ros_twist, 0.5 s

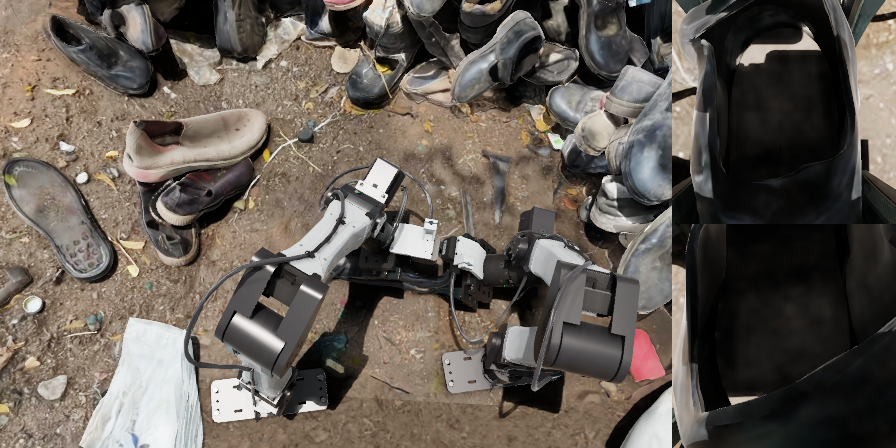R 181 -134 9, 22 74 -63, 95 -30 -2, 76. L 211 -53 48, -15 -45 -88, -95 30 1, 75. Camera -64 93 1063, 33 -4 -94, -12 -99 0

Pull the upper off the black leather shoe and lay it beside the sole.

right_twist: {linear: {x: 0.001, y: 0.000, z: -0.003}, angular: {x: 0.00, y: 0.00, z: 0.00}}
right_gripper: {position: 0.036}
left_twist: {linear: {x: 0.023, y: 0.060, z: 0.076}, angular: {x: 0.13, y: -0.05, z: 0.00}}
left_gripper: {position: 0.036}
